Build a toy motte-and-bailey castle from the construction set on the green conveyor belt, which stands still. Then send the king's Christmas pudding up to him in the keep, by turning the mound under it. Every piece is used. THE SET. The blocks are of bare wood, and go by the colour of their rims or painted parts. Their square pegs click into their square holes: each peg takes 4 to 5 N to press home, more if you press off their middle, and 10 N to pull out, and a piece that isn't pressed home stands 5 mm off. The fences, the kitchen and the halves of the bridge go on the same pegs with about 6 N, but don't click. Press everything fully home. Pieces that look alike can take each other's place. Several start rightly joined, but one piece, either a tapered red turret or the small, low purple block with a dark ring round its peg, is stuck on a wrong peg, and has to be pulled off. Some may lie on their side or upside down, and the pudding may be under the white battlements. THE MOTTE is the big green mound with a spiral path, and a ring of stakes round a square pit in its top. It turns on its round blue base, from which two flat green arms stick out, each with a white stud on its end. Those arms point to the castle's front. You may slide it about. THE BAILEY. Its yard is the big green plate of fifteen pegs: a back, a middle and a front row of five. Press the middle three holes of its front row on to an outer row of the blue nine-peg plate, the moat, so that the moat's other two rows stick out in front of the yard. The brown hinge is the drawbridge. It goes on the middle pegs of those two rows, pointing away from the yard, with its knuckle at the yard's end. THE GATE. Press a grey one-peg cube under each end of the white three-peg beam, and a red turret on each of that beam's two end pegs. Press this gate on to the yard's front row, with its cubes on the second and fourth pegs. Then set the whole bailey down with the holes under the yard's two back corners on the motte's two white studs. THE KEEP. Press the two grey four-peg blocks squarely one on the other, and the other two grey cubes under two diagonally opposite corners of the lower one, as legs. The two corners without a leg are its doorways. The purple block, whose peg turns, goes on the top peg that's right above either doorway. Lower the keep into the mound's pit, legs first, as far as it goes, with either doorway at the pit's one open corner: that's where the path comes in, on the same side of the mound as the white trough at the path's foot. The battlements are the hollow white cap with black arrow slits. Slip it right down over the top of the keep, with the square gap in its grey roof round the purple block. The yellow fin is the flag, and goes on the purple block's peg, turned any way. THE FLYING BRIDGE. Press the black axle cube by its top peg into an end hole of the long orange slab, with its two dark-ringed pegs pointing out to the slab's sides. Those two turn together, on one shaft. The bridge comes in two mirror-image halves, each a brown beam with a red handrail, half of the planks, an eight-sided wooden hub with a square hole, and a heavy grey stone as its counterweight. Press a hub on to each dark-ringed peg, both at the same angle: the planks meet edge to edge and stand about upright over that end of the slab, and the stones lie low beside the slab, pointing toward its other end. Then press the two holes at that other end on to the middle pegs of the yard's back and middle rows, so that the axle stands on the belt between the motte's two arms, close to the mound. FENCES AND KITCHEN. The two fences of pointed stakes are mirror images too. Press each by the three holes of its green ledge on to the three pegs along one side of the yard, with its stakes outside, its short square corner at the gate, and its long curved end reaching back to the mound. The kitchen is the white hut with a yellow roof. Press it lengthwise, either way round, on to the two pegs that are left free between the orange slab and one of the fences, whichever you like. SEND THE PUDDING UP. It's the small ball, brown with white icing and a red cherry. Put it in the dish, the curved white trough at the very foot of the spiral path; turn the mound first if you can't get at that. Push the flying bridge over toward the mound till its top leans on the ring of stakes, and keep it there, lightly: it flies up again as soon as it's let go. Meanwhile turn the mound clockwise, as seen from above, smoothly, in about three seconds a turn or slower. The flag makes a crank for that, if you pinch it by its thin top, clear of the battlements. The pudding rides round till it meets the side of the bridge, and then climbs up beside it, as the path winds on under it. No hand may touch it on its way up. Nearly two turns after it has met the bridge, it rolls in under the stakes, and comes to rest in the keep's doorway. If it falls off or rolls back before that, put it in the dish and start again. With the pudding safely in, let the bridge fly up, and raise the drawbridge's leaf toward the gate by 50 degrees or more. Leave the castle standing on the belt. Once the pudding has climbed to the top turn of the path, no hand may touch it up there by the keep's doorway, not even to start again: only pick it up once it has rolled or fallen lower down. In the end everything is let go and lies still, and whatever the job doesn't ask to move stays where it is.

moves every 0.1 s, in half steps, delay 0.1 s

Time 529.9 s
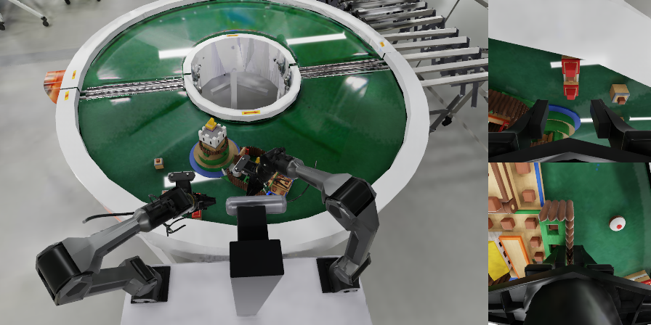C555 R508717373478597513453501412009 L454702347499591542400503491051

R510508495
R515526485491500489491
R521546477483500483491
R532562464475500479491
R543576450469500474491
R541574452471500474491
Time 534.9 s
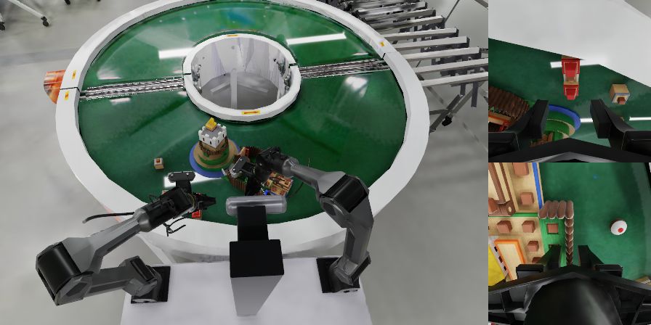C555 R508719373483598509453500412023 L454702347499591542400503491051

R508464492
R506468494
R506470496
R504472498
R502478498
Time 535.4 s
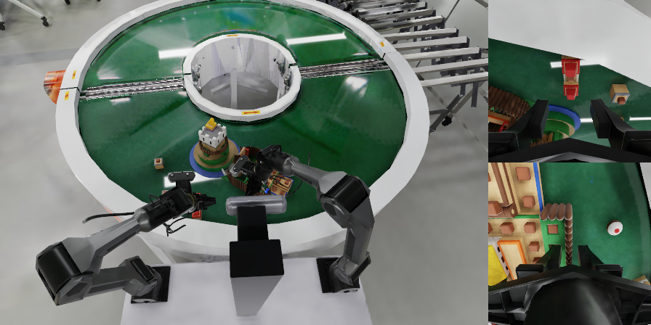C555 R508717372485599508453499412023 L454702347499591542400503491051

R502482498
R502484498
R502484498
R502484498
R502484498
R502484498
R502486498
R502492498
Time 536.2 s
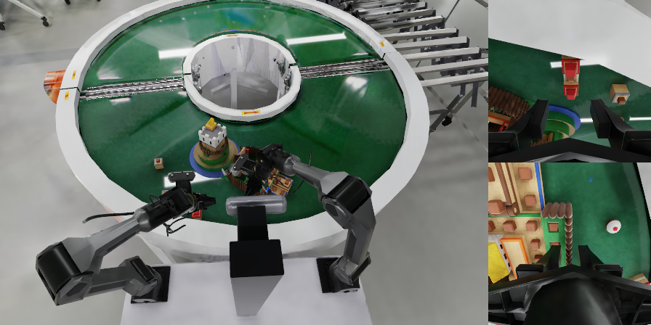C555 R509715372484598508453499412023 L454702347499591542400503491051

hold
hold
hold
R500492500
R500478500
R500472500
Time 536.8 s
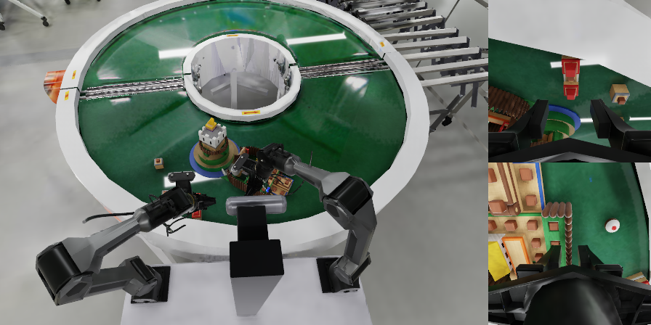C555 R509714372484598508453500412023 L454702347499591542400503491051

R500478500
R500490500
hold
hold
hold
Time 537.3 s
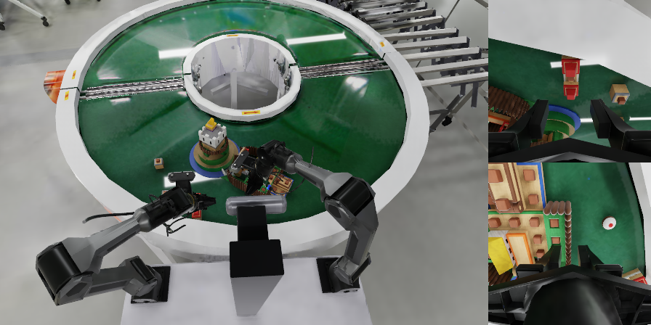C555 R509711372484598508453499412023 L454702347499591542400503491051

hold
R513480517502506500500 L500522506496500502500
R528460534502514502500 L499542512494500504500
R536452538502516502500 L499550514494498504500
R548462543504520502500 L497552516
R553474547504524500500 L497550520
R559482553504526500500 L495550522
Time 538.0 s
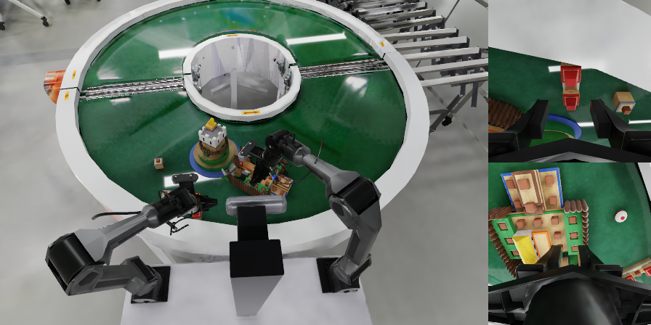C555 R515704379484598511444500417023 L454709349497592539400500491051

R565484556504526502500 L497534514
R567488554504526502500 L498516508
R567488552504526502500 L498506504
R569488548504528502500 L496504500
R571490546504528500500 L496502500
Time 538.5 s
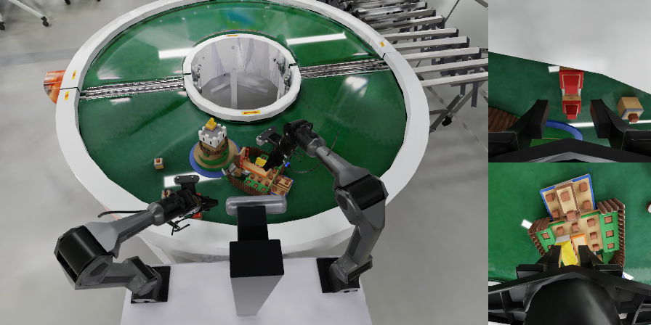C555 R530701390486598516429502430023 L454714352497592539400500492051

R574492544506526500500 L496502500
R574492542506526500500 L496502500
R576492542506526502500 L496502500
R576490542508526502500 L496502500
R578492541508526500500
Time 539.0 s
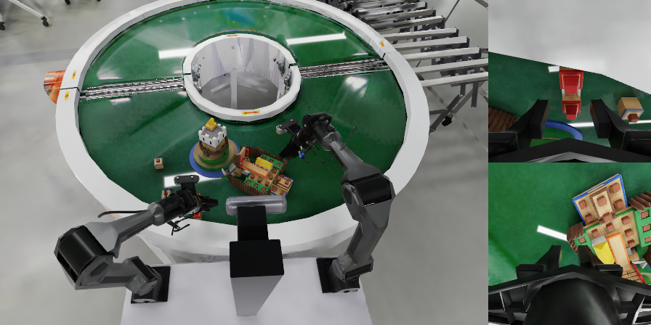C555 R546699398490597520416503445023 L454715352497592539400500491051

R578492539508526500500
R578492537510526501500
R580492535510526501500
R582494533510528501500
R584494531510526501500
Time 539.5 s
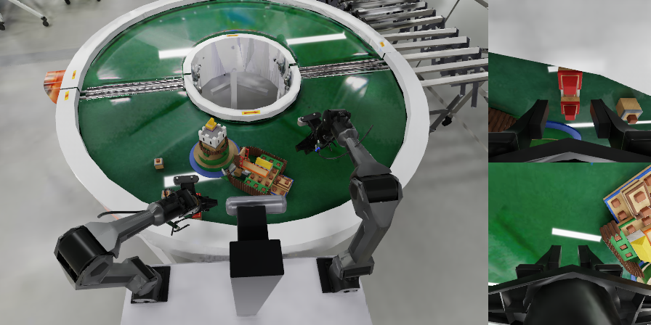C555 R565698403495597525406504465023 L454715351497592539400500491051

R584494529510526501500
R585494527510526501500
R579494525510524499500
R557496521508518498500
R547498517508514498500
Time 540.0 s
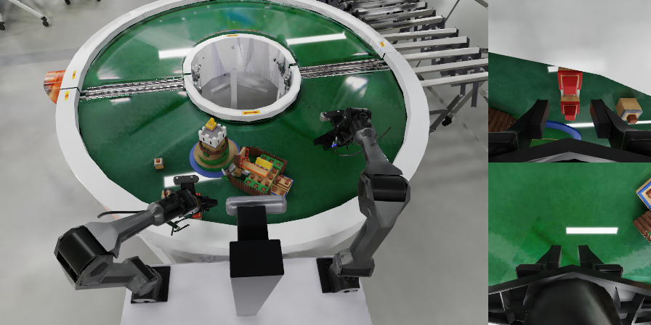C555 R582697405499596528402504482023 L454715351497592539400500491051

R541502516508512498500
R541502514506512498500
R535502514506510498500
R529504514506508500500
R523504513506506500500
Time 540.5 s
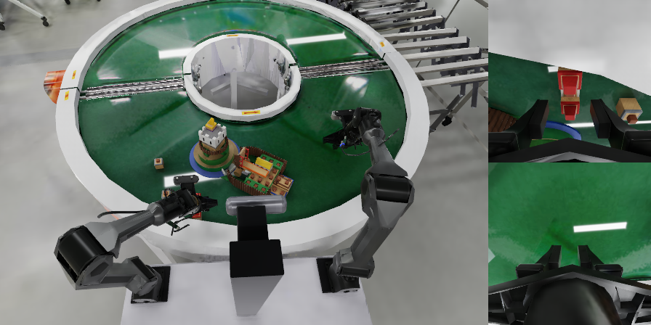C555 R589696405502596529401505490023 L454715351497592539400500491051

R521504515506506498500
R519504515506504498500
R519504515506504498500
R519504515504504498500
R513504515
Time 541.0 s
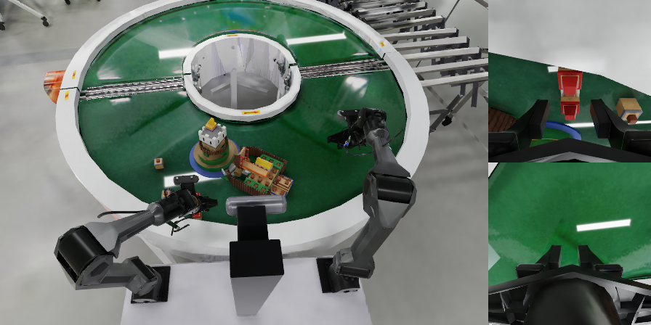C555 R593696405503595530400505494023 L454715351497592539400500491051

R507504514
R503506512
R503506512
R503504512
R503502510
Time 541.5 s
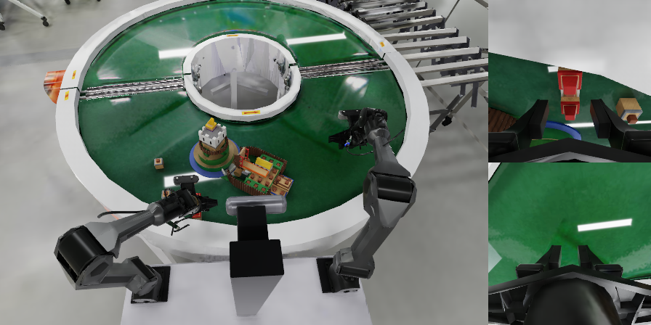C555 R594696406503595530400505495023 L454715351497592539400500491051

R503502510
R501500510
R501500510
R501502510
R501502510
R501500510
R501502510
R501500510
R501502510 L499520510
R501502510 L499538516
R501500510 L499546520
R501500510 L499532514
R501500510 L501526512
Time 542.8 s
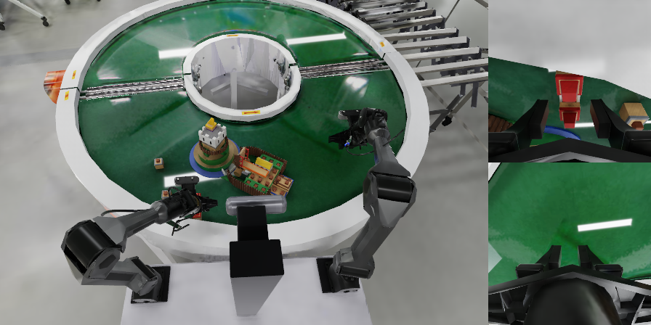C555 R594696406503595530400505495023 L453720354497592539400500491051

R501502510 L499526510
R501502510 L500526508
R502502508 L500524508
R502502508 L500520506
R502502508 L500520506
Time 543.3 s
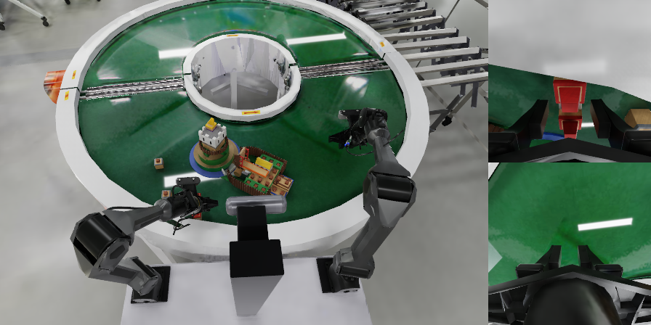C555 R594696406503595531400505495023 L453724356497592539400501491051

R502502506 L500520506
R502502506 L500518506
R502500506 L500512504
R502500506 L498506500
R502500506 L498504498
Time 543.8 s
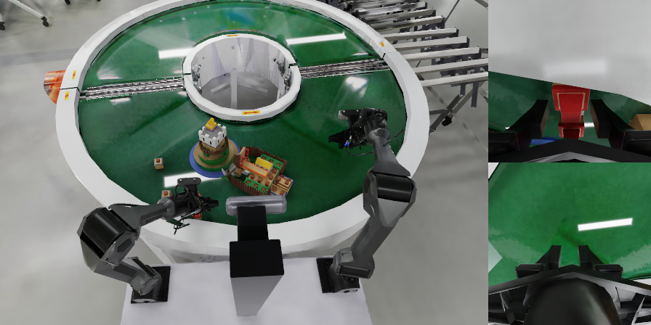C555 R594697406503595530400505495023 L453727357497592539400501491051

R502500506 L498502498
R502500506
R502500506
R500502504
hold
hold
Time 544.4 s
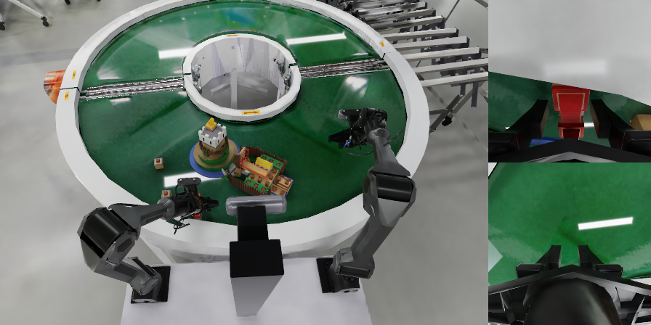C555 R595696407504595531400506495023 L453727357497592539400501491051

hold
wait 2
L498502498498498502460
L498502498500498502460
L498500500500500502465
L498498500500500500470
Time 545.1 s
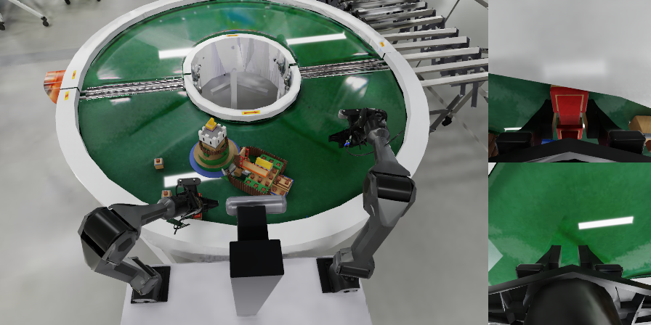C555 R595696407504595532400506495023 L453728357497592539400500490031

L498500500500500502470
L500500500500500502470
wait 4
L498452502502500500490
L500406502502500498490
L475386525
L451388543500504494490
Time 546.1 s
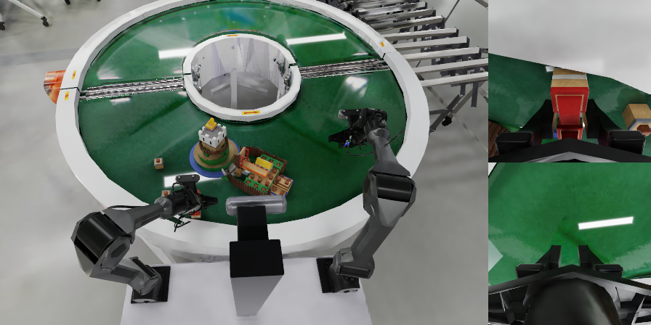C555 R595697407504595532400506495023 L452720357495592538401499489031

L435418552502506496490
L435440552504508496490
L439452553506506496490
L462462540508506496490
L460468540510504499490
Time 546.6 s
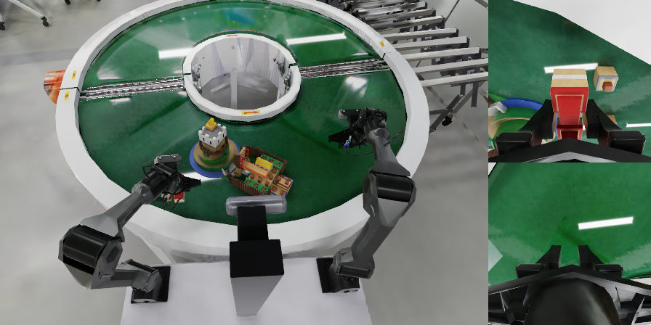C555 R595697407504595532400506495023 L438708366497593536401500490031

L451474543510504499490
L443476547512504499490
L455478544512504499490
L472494536512504499490
L484504535514502497490
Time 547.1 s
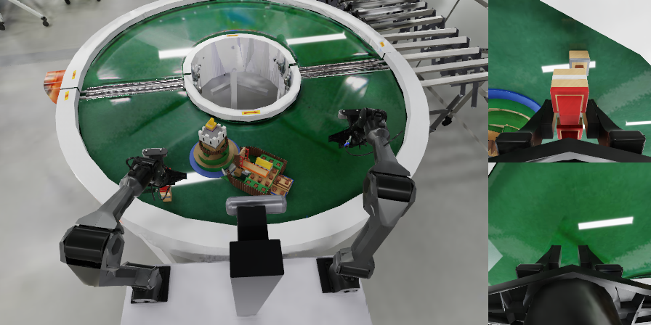C555 R595697407504595532400506495023 L426707371495593536400498491031

L490508533514502497490
L493512526512502497490
L495508522510500497490
L497506522510500497490
L499504522512500497490
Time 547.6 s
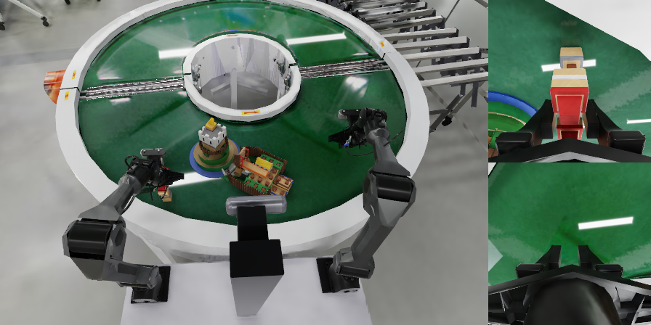C555 R595697407504595532400506495023 L424711373496593537400498492031

L499502522512500497490
L497502522512500497490
L499498520512500497490
L501494518512500497490
L503490516512500497490
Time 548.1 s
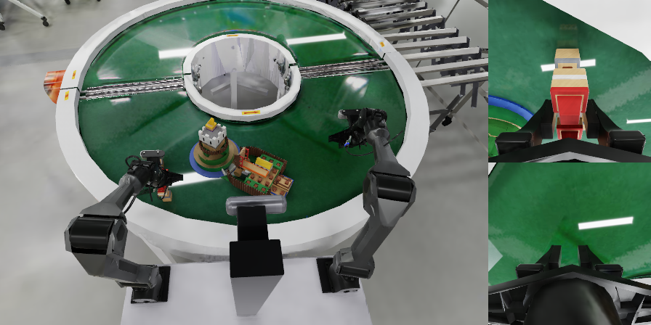C555 R595697407504595532400506495023 L423714374496593537400498492031

L505488516510500497490
L505486516510500497490
L505486516510500497490
L503486516510500497490
L503486518510500497490
L505486518510500497490
L505486516512500497490
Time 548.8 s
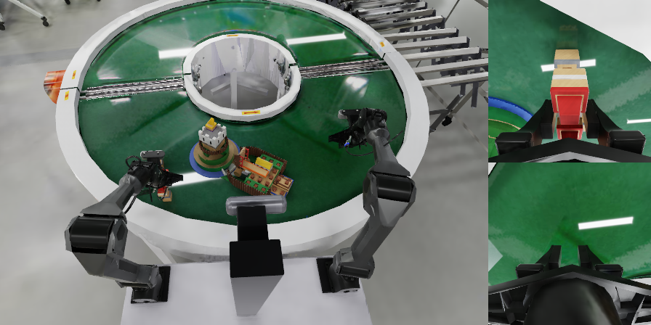C555 R595697407504595532400506495023 L423714374496593537400498493031

L505484516512500497490
L503484518512500497490
L503484518512498497490
L505484518512500497490
L507474522516500495490
L508466531522502493490
L508466529520500493490
L507468526518500495490
L503480516512498497490
L499490510506498498490
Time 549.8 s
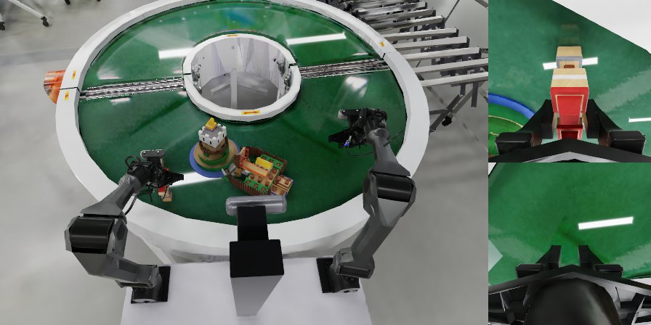C555 R595697407504595532400506495023 L423714375497592539400500493031

L499488510508498498490
L501488510508498498490
L501486512508498498490
L501486512508498498490
L501486512508498498490
L501486514510500499490
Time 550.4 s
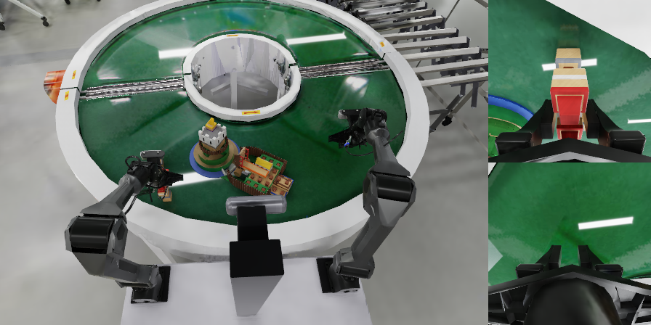C555 R595697407504595532400506495023 L423714374497593538400499492031

L501486514510500499490
L503486514510500499490
L503486516510500499490
L503486516510500497490
L503486514510500497490
L503484514510500497490
L503486514510500497490
L509476523516498495490
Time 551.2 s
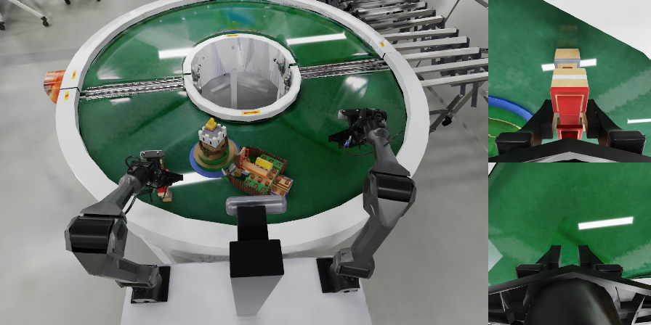C555 R595697407504595532400506495023 L423714374496593537400499493031

L514466529521494491490
L512466529521494491490
L510468527519496491490
L505480516512500497490
L497490510506504502490
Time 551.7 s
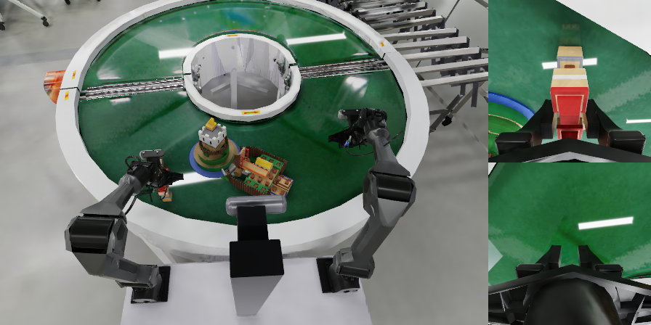C555 R595697407504595532400506495023 L423714375497592538400501491031

L497488510508502502490
L499488512508502500490
L501486512508502498490
L501486512508502498490
L501486512510500499490
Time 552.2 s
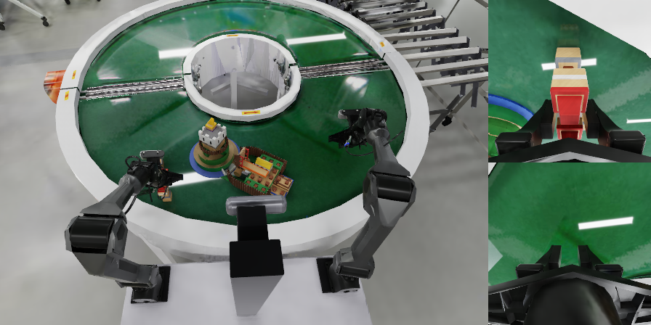C555 R595697407504595532400506495023 L423714374496593538400499492031

L503486514510500499490
L503486514510500499490
L503486514510500499490
L503486514510500497490
L503486514510500497490
L503486514510500497490
L503486514510500499490
L503486514510500497490
L507476522514496495490
L510466529521494491490
L510466529521494491490
L508468527518496493490
L503480516512500497490
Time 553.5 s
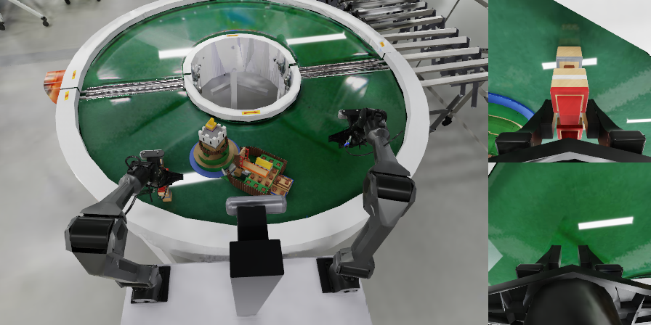C555 R595697407504595532400506495023 L423714375497592539400500491031

L499490510506502500490
L499488510508502500490
L499488510508502500490
L501486512508502498490
L501486512508502498490
L501486512508500498490
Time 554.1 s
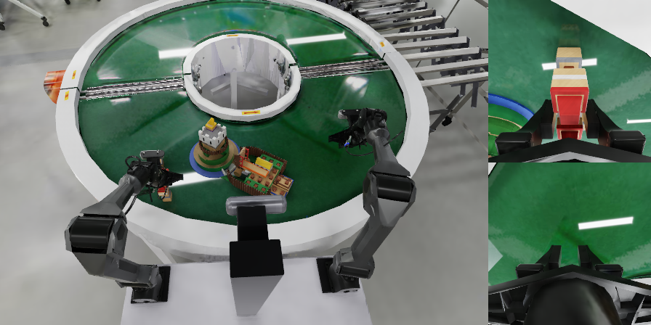C555 R595697407504595532400506495023 L423714374497593538400500492031

L501486514510500499490
L501486514510500499490
L503486514510500499490
L503486514510500499490
L501486514510500499490
L501486514510498499490
L501486514510498499490
L503486514510500497490
L503486514510500497490
L503486514510500497490
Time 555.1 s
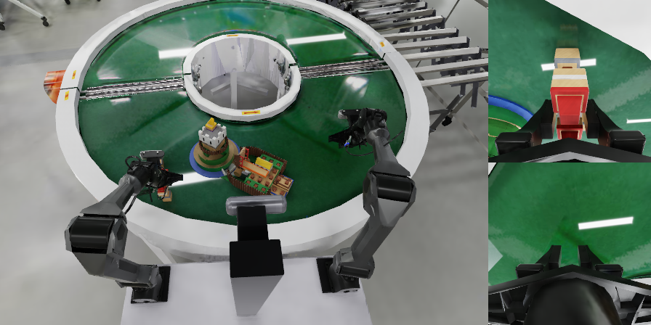C555 R595697407504595532400506495023 L423714374496593538400499492031

L507476522514500497490
L510466529520502495490
L508466529520502495490
L508468527518500495490
L503480518512498497490
L499490510506498498490
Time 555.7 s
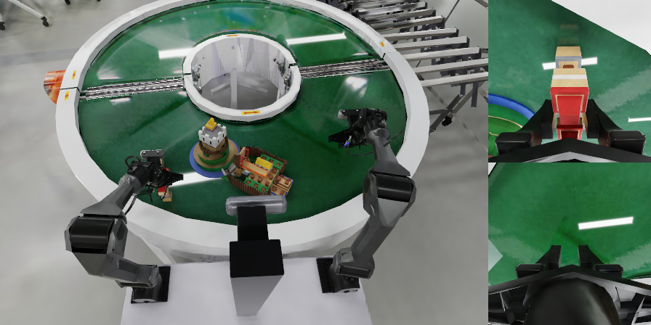C555 R595697407504595532400506495023 L423714375497592538400499493031

L499488510508498498490
L499488512508498498490
L501486512508498498490
L501486512508498498490
L501486514510498497490
L503486514510500497490
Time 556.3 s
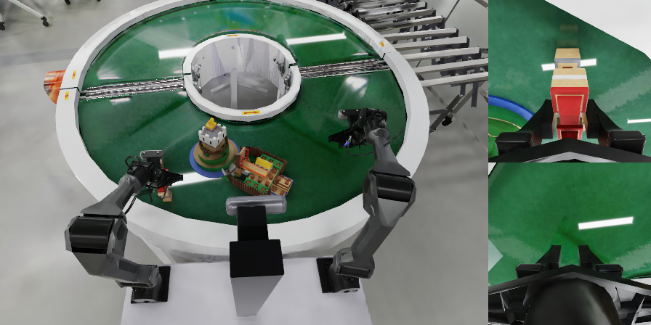C555 R595697407504595532400506495023 L423714374496593538400499492031

L503486514510500497490
L503486514510500499490
L503486514510500499490
L503486514510500497490
L503486514510500497490
L503486514510500497490
L503486514510498497490
L503486514510498497490
L505486514510498497490
L503486514510500499490
L503486514510500497490
L503486514510498497490
L503486514510498497490
L503486514510498497490
L503486514510500499490
L503486514510500499490
L503486514510498497490
L503486514510498497490
L503486514510498497490
L503486514510500497490
L503486514510500497490
L503486514510500499490
L503492514508500498490
L503498514506498498490
L503502514504498498490
L503502514
L503494514508500496490
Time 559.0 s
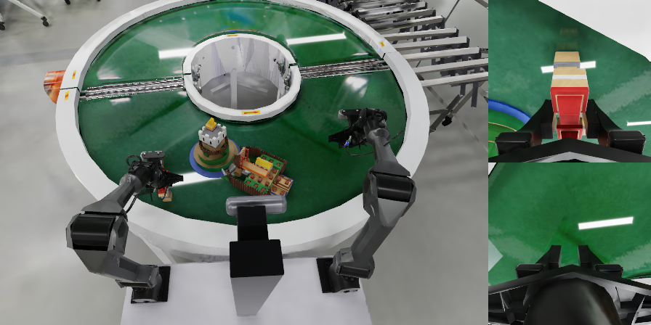C555 R595697407504595532400506495023 L423716374496593535400499492031

L505490516508500496490
L505488516510500497490
L505486516510500497490
L503486516510500497490
L503486516510500497490
L505484516510500497490
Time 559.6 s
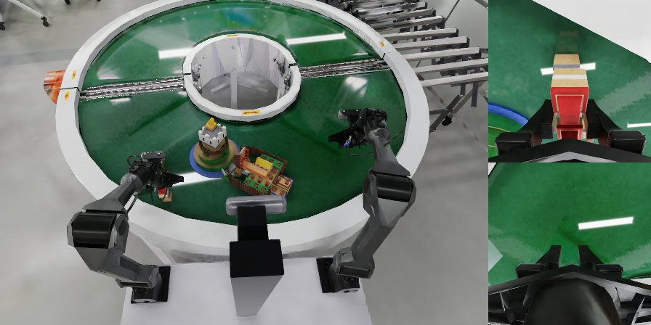C555 R595697407504595532400506495023 L423717374496594534400498492031

L505484516510500497490
L505486516510500497490
L503486516510500497490
L505484516510500497490
L505484516510498497490
L505484516510498497490
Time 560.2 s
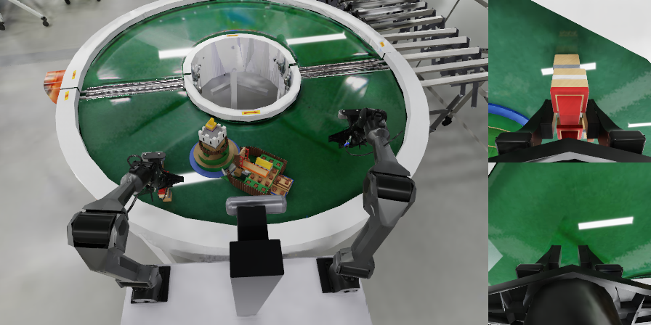C555 R595697407504595532400506495023 L423717374496594534400498493031

L507476522516496493490
L510466531521494491490
L510468531521494491490
L508468527518496493490
L503480518512498497490
L497490510506502500490
L497488510508502500490
L499488510508502500490
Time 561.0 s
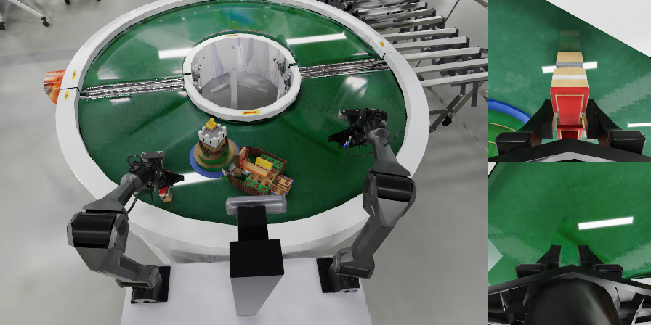C555 R595697407504595532400506495023 L423717374497593535400500491031

L501486512508500500490
L501486512508500498490
L501486512508500498490
L501486514508500498490
L501486514510500499490
